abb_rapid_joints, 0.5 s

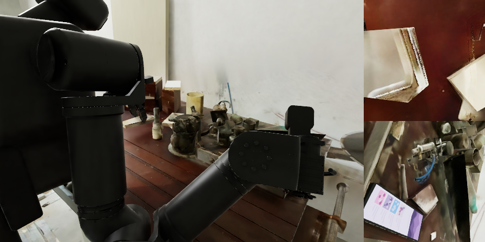R joints 7 -11 -46 -130 26 50 87, 380 -447 121, 75 30 -58, 38 -92 1, 95. L joints -70 59 -72 -98 138 59 64, 450 251 54, 21 -3 -98, -16 -99 0, 72. Camera -168 -558 478, 70 60 -39, 65 -76 0
T_ROB_R: MoveAbsJ [6.7,-10.8,-45.5,-129.7,26.2,50.3,87.2], vmax, fine, tool0;
T_ROB_R: g_MoveTo 94.6;
T_ROB_L: MoveAbsJ [-70.1,58.9,-72.3,-97.6,138.4,58.9,64.4], vmax, fine, tool0;
T_ROB_L: g_MoveTo 72.0;

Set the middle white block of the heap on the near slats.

T_ROB_L: MoveAbsJ [-64.3,70.4,-71.3,-115.2,132.9,59.3,58.2], vmax, fine, tool0;
T_ROB_L: g_MoveTo 54.7;
